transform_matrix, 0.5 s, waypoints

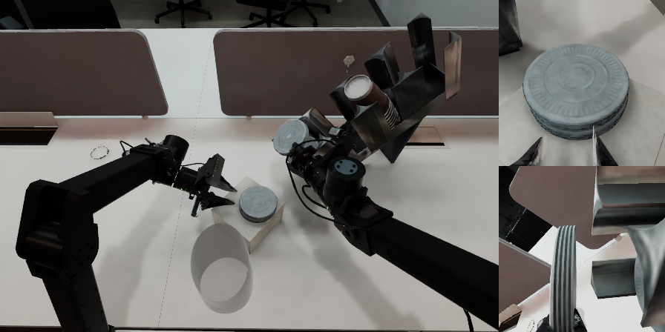R 417 -105 235, 92 35 -17, 10 -63 -77, 11. L 353 56 120, -12 -90 -43, -99 13 0, 35. Camera -16 -3 733, 61 2 -80, 1 -100 -1
right matrix: 0.376 0.100 0.921 0.417 -0.693 -0.630 0.351 -0.105 0.615 -0.770 -0.168 0.235; gripper: 0.011
left matrix: -0.060 -0.991 -0.121 0.353 -0.425 0.135 -0.895 0.056 0.903 -0.002 -0.429 0.120; gripper: 0.035

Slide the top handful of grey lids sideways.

right matrix: 0.375 0.105 0.921 0.421 -0.692 -0.630 0.354 -0.113 0.617 -0.770 -0.164 0.221; gripper: 0.000
left matrix: -0.059 -0.991 -0.120 0.351 -0.425 0.134 -0.895 0.040 0.903 -0.002 -0.429 0.120; gripper: 0.034
